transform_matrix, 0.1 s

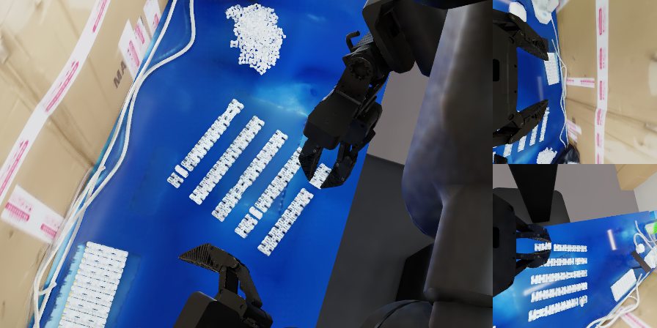R 106 -42 31, 7 48 -88, 96 -28 -8, 19. L 264 211 200, 80 -16 -58, -16 -99 4, 95. Camera 131 246 987, 9 -27 -96, -95 -32 0
right matrix: 0.280 0.958 0.068 0.106 0.833 -0.277 0.479 -0.042 0.478 -0.077 -0.875 0.031; gripper: 0.019
left matrix: 0.579 -0.164 0.799 0.264 -0.063 -0.986 -0.156 0.211 0.813 0.040 -0.581 0.200; gripper: 0.095

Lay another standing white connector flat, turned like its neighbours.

right matrix: 0.294 0.956 0.016 0.114 0.892 -0.280 0.354 -0.030 0.342 -0.090 -0.935 0.036; gripper: 0.016
